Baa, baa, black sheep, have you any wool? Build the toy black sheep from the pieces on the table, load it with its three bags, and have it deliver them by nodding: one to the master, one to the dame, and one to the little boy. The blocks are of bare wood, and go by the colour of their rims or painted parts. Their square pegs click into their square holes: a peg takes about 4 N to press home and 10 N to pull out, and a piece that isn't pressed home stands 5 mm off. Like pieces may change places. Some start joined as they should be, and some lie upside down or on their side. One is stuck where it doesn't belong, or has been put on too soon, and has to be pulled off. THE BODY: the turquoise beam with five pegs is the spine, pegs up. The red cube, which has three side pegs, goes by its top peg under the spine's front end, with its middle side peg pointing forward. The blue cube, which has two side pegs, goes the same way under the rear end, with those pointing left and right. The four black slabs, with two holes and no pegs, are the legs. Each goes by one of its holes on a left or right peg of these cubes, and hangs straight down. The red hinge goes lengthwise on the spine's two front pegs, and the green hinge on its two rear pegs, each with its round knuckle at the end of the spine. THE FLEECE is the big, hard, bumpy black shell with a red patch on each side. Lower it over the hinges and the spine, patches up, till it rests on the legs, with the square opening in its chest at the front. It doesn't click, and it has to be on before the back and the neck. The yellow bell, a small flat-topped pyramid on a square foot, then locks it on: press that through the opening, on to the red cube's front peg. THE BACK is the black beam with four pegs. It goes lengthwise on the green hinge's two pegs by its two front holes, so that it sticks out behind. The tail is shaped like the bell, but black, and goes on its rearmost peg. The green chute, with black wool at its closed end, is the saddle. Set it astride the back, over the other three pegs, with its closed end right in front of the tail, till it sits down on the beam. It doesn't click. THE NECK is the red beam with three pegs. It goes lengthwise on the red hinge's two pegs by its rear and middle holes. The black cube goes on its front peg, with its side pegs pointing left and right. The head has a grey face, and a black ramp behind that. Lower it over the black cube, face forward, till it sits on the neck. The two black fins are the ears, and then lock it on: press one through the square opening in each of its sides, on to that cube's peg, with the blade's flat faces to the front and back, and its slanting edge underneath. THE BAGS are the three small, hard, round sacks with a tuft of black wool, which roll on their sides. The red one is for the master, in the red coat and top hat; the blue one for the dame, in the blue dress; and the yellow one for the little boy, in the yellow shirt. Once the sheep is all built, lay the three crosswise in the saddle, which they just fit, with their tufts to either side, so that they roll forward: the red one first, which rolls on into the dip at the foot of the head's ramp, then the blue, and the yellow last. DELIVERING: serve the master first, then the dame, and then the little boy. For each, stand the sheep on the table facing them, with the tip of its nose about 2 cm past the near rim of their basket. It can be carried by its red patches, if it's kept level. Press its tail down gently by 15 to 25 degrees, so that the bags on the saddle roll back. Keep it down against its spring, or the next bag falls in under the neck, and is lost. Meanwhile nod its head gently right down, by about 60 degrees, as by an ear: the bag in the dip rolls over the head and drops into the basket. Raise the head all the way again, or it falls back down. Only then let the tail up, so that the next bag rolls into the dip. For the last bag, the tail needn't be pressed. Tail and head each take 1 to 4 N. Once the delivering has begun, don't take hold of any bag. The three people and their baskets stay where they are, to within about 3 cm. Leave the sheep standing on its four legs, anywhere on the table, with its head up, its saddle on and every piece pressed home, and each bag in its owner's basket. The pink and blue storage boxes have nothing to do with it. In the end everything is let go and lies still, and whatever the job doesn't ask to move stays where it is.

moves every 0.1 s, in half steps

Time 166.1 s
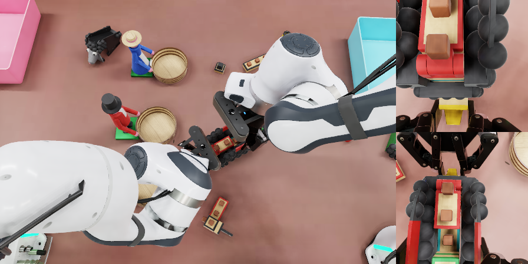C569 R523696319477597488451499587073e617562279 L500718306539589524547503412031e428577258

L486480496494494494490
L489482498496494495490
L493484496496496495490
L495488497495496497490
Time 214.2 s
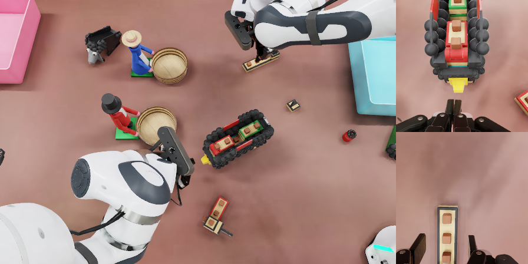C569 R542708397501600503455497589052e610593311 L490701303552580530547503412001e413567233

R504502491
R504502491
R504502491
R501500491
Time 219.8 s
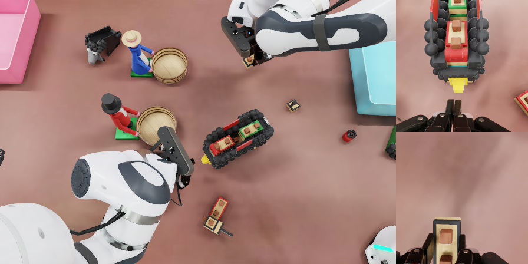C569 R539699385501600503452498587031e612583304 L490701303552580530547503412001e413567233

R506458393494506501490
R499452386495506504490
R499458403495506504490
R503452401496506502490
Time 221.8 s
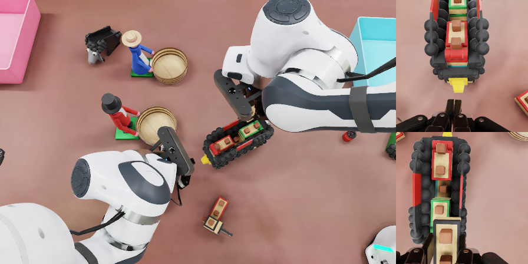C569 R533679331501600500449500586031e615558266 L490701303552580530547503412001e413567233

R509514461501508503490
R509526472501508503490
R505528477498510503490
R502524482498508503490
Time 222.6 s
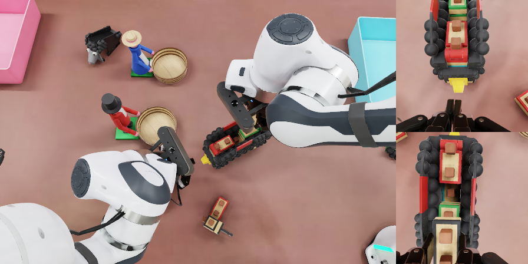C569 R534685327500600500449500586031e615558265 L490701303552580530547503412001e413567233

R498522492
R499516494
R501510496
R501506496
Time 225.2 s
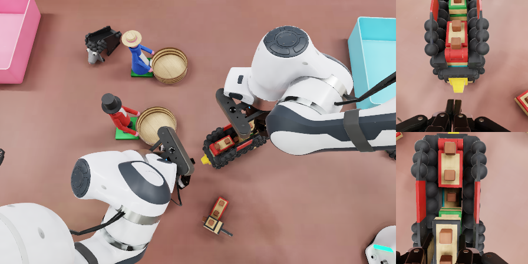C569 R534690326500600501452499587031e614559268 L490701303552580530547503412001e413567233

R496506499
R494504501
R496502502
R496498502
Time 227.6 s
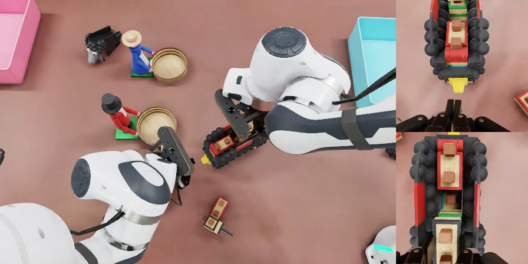C569 R533691326500600500451500587031e614559270 L490701303552580530547503412001e413567233

R500504500
R500504500
R500504500
R500504500
R500504500
R500504500
R500504500
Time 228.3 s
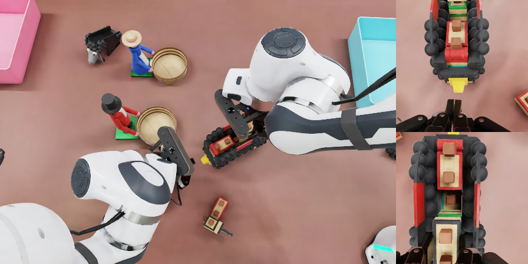C569 R533691326500600500452500587031e614559270 L490701303552580530547503412001e413567233

hold
hold
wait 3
R500500500503500499490
R500502500
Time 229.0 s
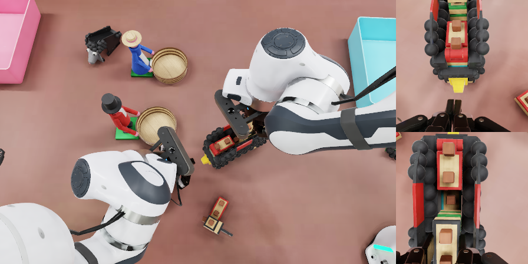C569 R533692326500600500452500587031e614560270 L490701303552580530547503412001e413567233

R503504499
R503506499
R504510498
R504512498
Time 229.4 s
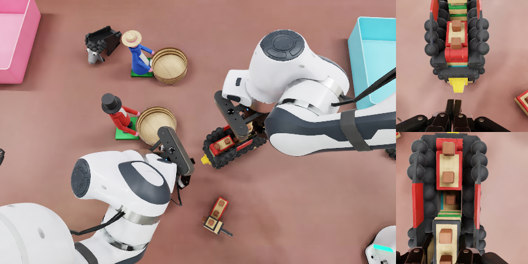C569 R533692326500600501452499587031e614560270 L490701303552580530547503412001e413567233

R505514496498502503490
R506518494497502505490
R506522494493502503490
R509524494490502501490
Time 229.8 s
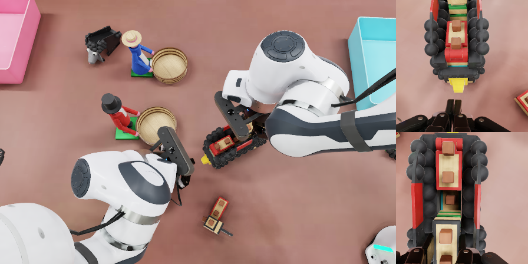C569 R533692326500600501452499588031e614560270 L490701303552580530547503412001e413567233

R509526494491500499490
R510530492492498494490
R511532491495496497490
R511534491498494496490
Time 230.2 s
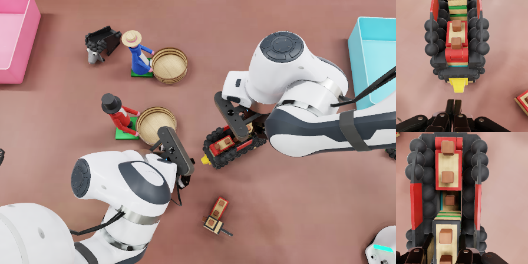C569 R533693326500600501451499587031e614560271 L490701303552580530547503412001e413567233

R512536489498496499490
R513536487498498503490
R513540487496500507490
R514544486492500509490
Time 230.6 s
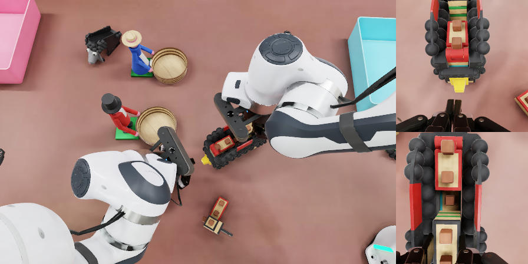C569 R533693326501600502451499587031e613560271 L490701303552580530547503412001e413567233

R515546484490504508490
R500500500500500500490
hold
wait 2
R500500500500500500514 L504500493501504503500
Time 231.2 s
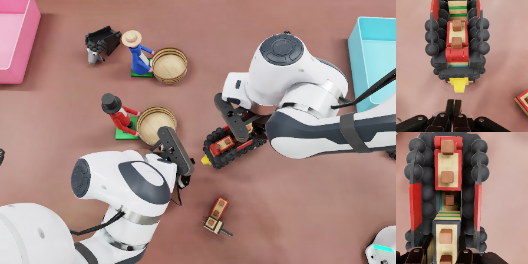C569 R533693326500600502451498587031e613560271 L490701303552580530547503412001e413567233

R500500500500500500505 L506500487501510506500
R500492500500500500505 L510498473500520514540
R500484500 L514496461500528519540
R500464500 L518492447495534523540
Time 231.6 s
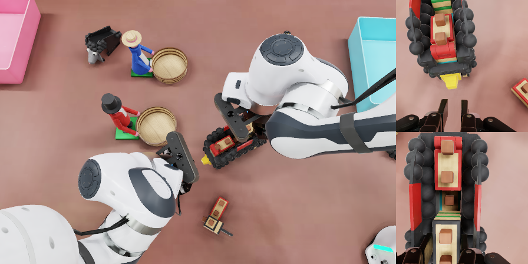C569 R533693326500600502451498587036e614560271 L491703299547584527536509407023e414567236

R500444500 L517486449492532519536
R502446497 L517478453491526513522
R503422495 L507476461492522509509
R503434492 L492486458492520512500
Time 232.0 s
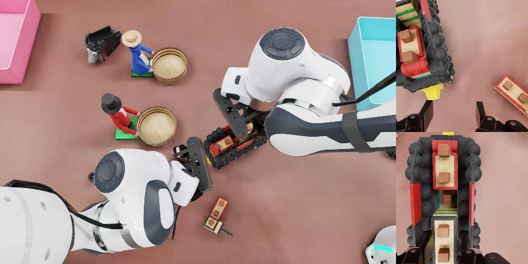C569 R532688327500600503452497588036e614559268 L498700295543588520521511403052e412564245

R506416492 L484494448492522516500
R507436490 L476504446492518516500
R508450488 L470510451491512513500
R508454488 L473510444492520519500
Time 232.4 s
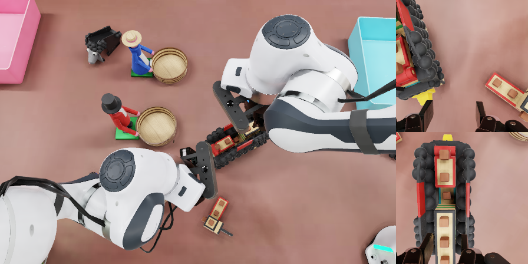C569 R532681327501600505452496588036e615557262 L499699291540590516511513401052e409562244

R509452487494498501500 L481510435491528525500
R508458488494498501500 L486508426491534532500
R507464490494498501500 L488506425491538535500
R506474487494496501500 L494504426494538534500
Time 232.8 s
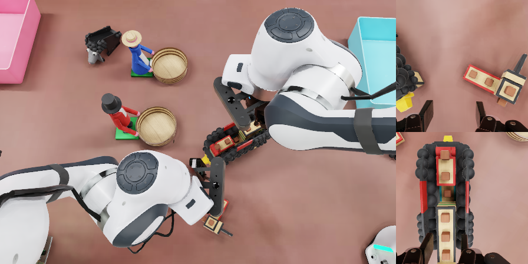C569 R533678327501600505452496588036e615557260 L500699282529595507490511401052e407561241

R504480486494496501500 L498504431494538534500
R504484486494496501500 L500506438497536534500
R504484486494498501500 L500508450498534532500
R505484489 L497512465501528527500e521516483
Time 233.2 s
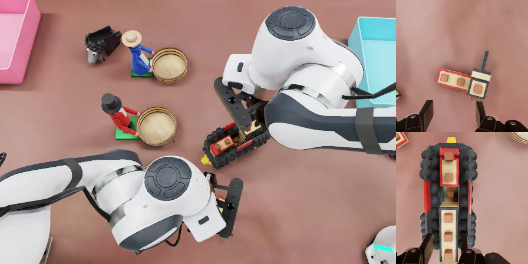C569 R533677326501600503451498587036e615556259 L502697272518598500470505405052e406561239

R503486492 L496514473502524526500
R501492496 L493516478503522524500
L492518480502518523500
L493516486501518520500
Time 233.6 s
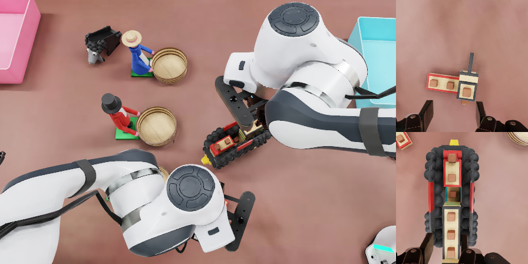C569 R533675325501600503451498587036e616556257 L504697268510599499460503408052e408563238

R500504500 L491516489502516518500
R500504500 L489516491502514518500
R500504500 L489516491502514518500
R500504500 L488514492502512516500
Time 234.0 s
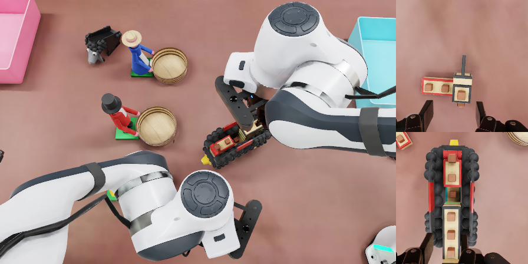C569 R533675325501600503451498587036e616556257 L505697265506600499454501411052e410564236

R500504500 L487514498501508513500
R500504500 L484514502501506513500
R500504500 L482514505502504511500
R500504500 L482514505501504510500
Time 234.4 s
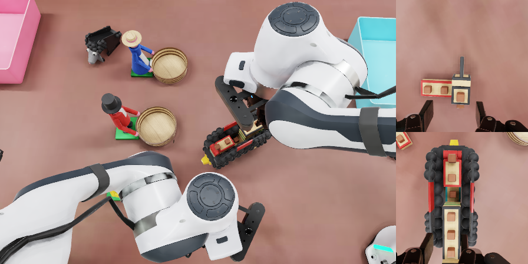C569 R533675325501600503451498587036e616556257 L505697265504600499452501412052e411565236

R500504500 L481514504501502510500
R500504500 L486512503502502508500
R500504500 L492508502
L497504501
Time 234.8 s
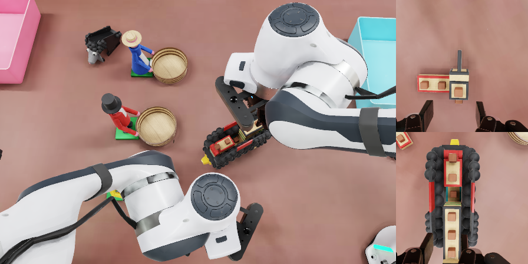C569 R533675325501600503451498587036e616556257 L503699266500600499451499413052e411565235

hold
hold
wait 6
R496500502
hold
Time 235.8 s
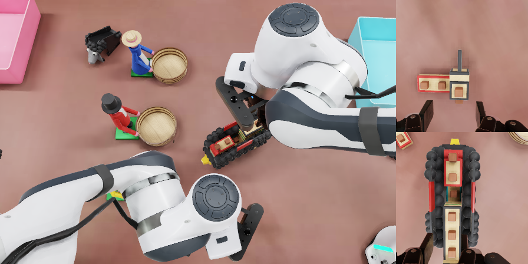C569 R533676325501600502451498587036e616556257 L503699266500600500451500413052e412566235

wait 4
L499502494
L501504491502500501500
L501520491
L501534491
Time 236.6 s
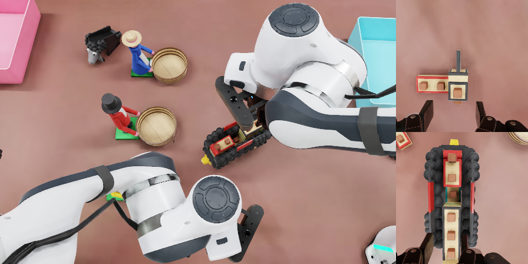C569 R533676325500600502451498587036e616556257 L503700265500600500450499413052e412566235

L501550496
L502560501
L506568506
L510570507
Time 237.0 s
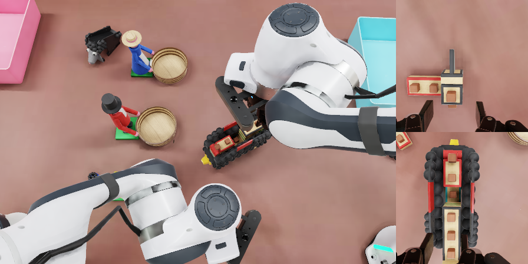C569 R533676325500600502451498587036e616556257 L502705264498600501451499413052e415568233

L512560508
L514550507
L514536507
L517528507
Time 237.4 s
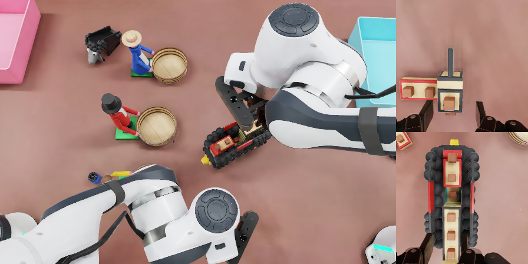C569 R533676325500600502451498587036e616556257 L502711264497600501451500413052e418571232

L516522506497500493500
L516520506497500493500
L514518504
L513518506
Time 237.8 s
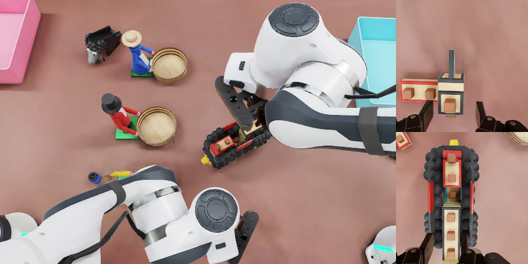C569 R533676325500600502451498587036e616556257 L502711264498600501452500412052e418571232

L511518505498502496493
L511518505498502496493
L510516507499502497494
L508512506
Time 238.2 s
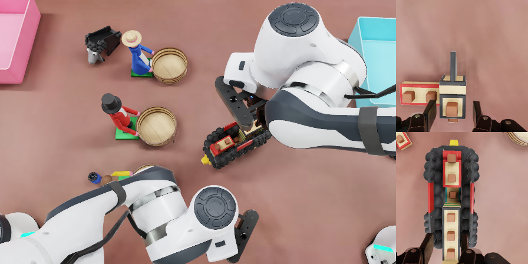C569 R533676325500600502451498587036e616556258 L503713265499600500451500413045e419572232

L506506502500500500460
L504500498498500499460
L502498497498500499460
L499496497498500499469
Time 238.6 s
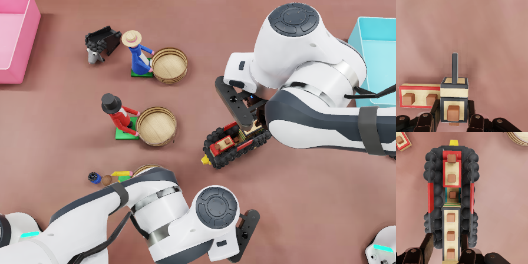C569 R533676325500600502451498587036e616556258 L504714265499600500451500413032e420573231

L498496499500500500469
L498496499500500500469
L498496499
L498496499
L498496499
L498496499
L498496499
L498496499
R498490492501504503500 L498496499
R497480483499508504500 L498496499
R493458464501520510491 L498488499
R490436446499532516491 L498480499
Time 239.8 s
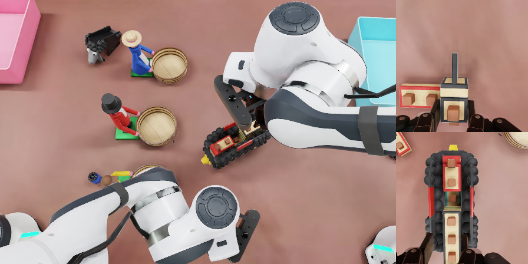C569 R531674324497600501454498589032e616556256 L504714265500600500451500413032e420573231

R497438450501528513491 L497480501
R504428436506534513500 L496460499498500499490
R508428419504542515500 L493444500498500496490
R509438403505546518500 L488426499492500487490e439442546
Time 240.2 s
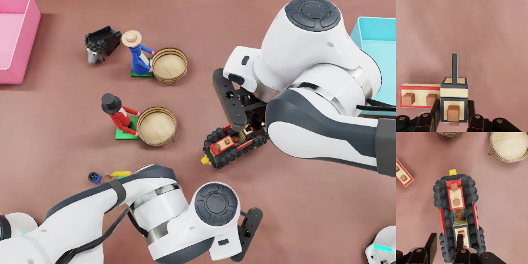C569 R526665316489599500469497595027e617555244 L506709265503600499451501413032e418571233

R512448398505546518500 L482414498487500480490e420428562
R519462414507540514500 L475422498486500478490
R519474417507540514500 L469422499482502473490
R514484418505542518500 L469422499479504470490
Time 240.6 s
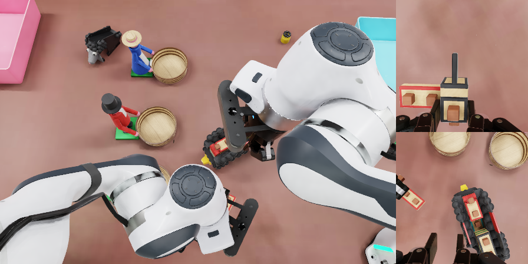C569 R524658301482598503486495599027e621556227 L506698266515599493452501412032e409563240

R511490428505538518500e545526393 L472432496480502472490
R508496426505540518500 L473430494478502471490
R506500422507542519500 L476424493478502468490
R509500432505538518500 L479432491481502471490
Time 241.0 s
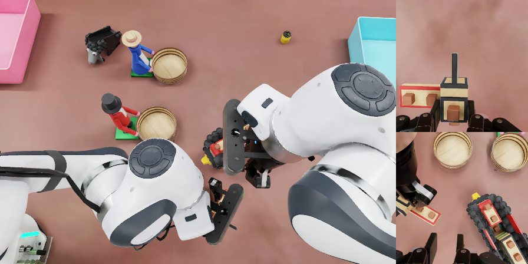C569 R521657289476597505503495600027e627558216 L504689267529594484451500413032e398557248

R509500429507540519500 L478432493481502471490
R508502426507542519500 L479430491481500471490
R509502439508538517500 L483440493483500475490
R509504436509540518500 L484448494487500480490
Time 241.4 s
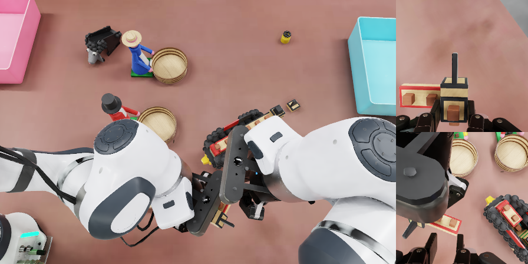C569 R518657276470595509519497598027e632562207 L503680267541588477451500413032e389553255

R509504439508542520500 L486458493489500483490
R510506444508540520500 L489468495492500487490
R514506454508536517500 L491478496494500491490
R515506467509532516500 L492486497497500493490
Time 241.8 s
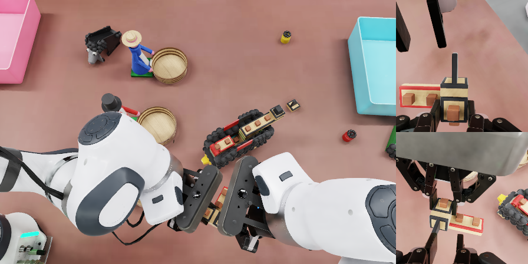C569 R516658264466593514533498594027e638567199 L502676266545585474451499413032e384552257

R515506481507530514500 L494492498
R514506490507526514500 L496494499
R515506496506524513500 L497494498
R517504504507520512500 L497494498
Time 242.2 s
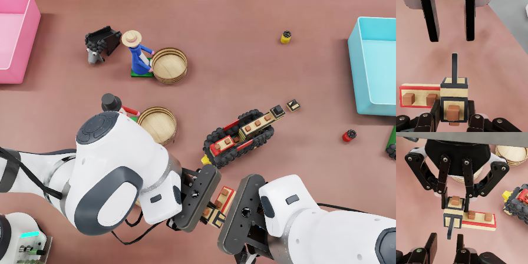C569 R515659258463591518541499591027e640571194 L501676267546585474451500413032e384552258

R517504507506518509500 L497494498
R517504507506518509500 L498494496
R516504506505518511500 L498496496
R514504504507518512500 L499496497
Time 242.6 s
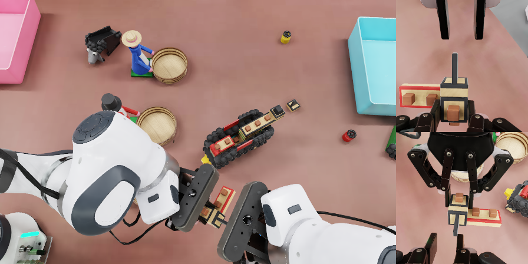C569 R514660255463591519545500589027e641572193 L501675266547584473451500413032e383552258

R516502508508516510500
R519502515507512507500
R519500522507512507500
R519500525506510506500
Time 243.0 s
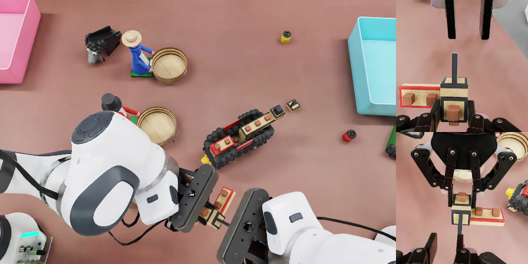C569 R514660254462590520546500589027e642574191 L501675266547584473451500413032e382552259

R519502525506510506500
R519502525506510506500
R518500524506508506500
R512496518507506504500
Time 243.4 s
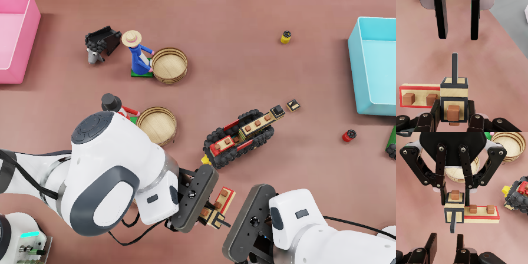C569 R516661256461590522550500587027e643575190 L501675266547584473451500413032e382552259

R505494511505502503500
R499494504
R497496501
hold
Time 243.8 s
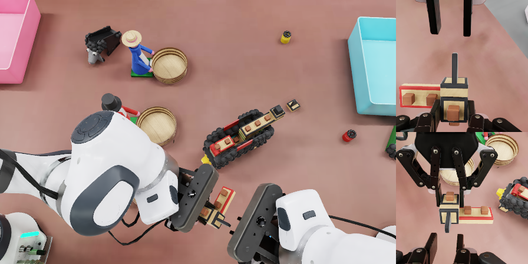C569 R517659257460588525551499586027e645578187 L501675266547584473451500413032e382552259

R497502498
R497504498
R497504498
R497504498
R497504498
R497504498
R497504498
R497504498
R497502498
R497502498
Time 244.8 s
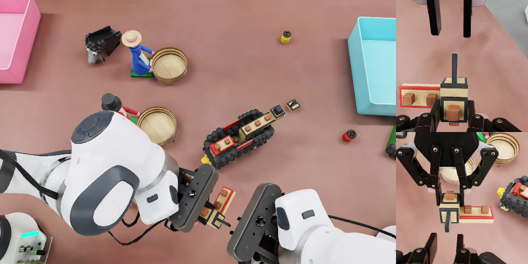C569 R517660257461589524550499586027e644578188 L501675266547584473451500413032e382552259

R497498498
R496496499
R496494499
R496494499
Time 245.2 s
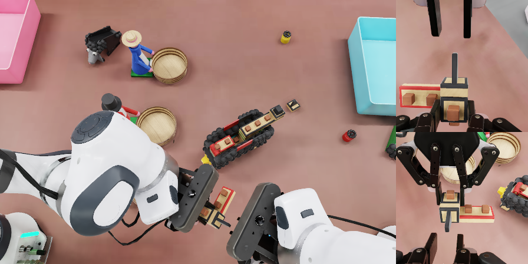C569 R517660257461589524550499587027e644577188 L501675266547584473451500413032e382552259

R496496499
hold
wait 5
R493500503501500498500
R485498504502498497500
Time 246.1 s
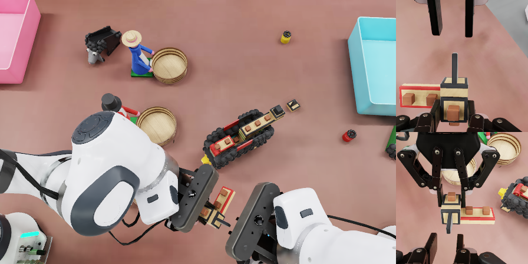C569 R516660257460589523550500587027e643577188 L501675266547584473451500413032e382552258

R480514508
R479528510
R484534509
R487536506
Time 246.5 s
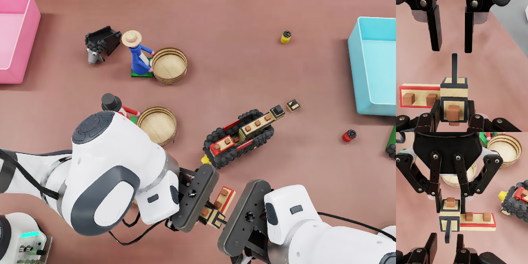C569 R513662259461589524550498587027e639575190 L501675266547584473451500413032e382552258

R487530501
R488526499
R488524499
R490524501
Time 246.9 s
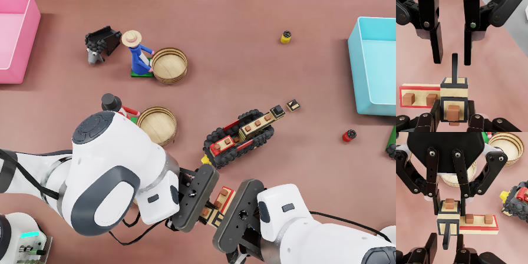C569 R512665260461589524549498587027e635572192 L501675266547584473451500413032e382552258

R491522499
R492518497
R494514498
R495510497
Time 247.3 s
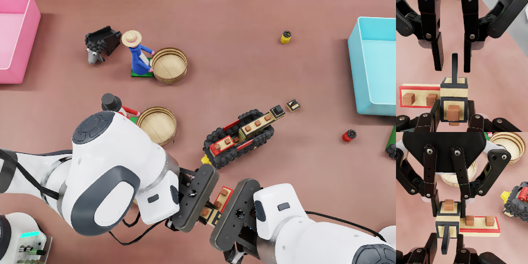C569 R511667260462589524549498587027e633571193 L501675266547584473451500413032e382552258

R496508495
R498506496
R498506496
R498506496501500498493
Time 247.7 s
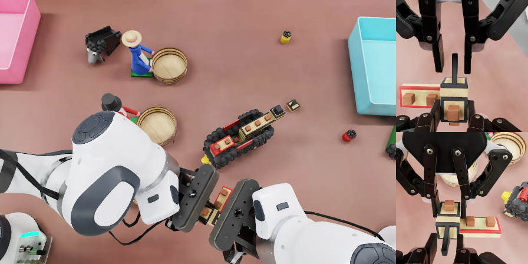C569 R511668260462589523549498587027e633571193 L501675266547584473451500413032e382552258

R498506496501500498493
R499504497500500500493
hold
R502500501500500500481
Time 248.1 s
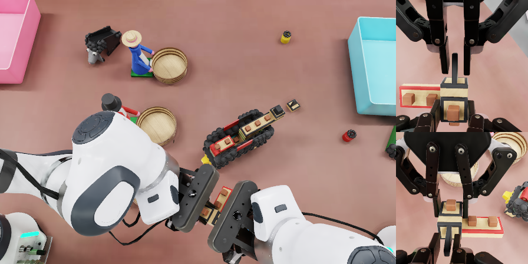C569 R510668260462589523549498587020e632571193 L501675266547584473451500413032e382552258

R502500501500500500481
R502500501500500500481
R502500501500500500495
R502500501500500500495
R502500501500500500495
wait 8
R505498496 L496504502
R507496493 L491508506499500502490
R511494488501500498495 L487512508
R511492483 L483516511499500504490
R511494483 L480520513
